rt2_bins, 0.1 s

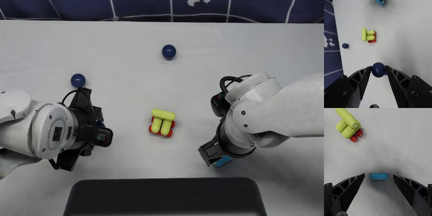R 333 -133 46, 15 9 -98, 51 -86 0, 71. L 354 132 102, 38 -26 -89, -88 21 -43, 34. Camera -1 4 867, 47 0 -88, 1 -100 1

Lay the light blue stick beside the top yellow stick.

0 128 128 128 128 128 128 25 128 128 128 128 128 128 255
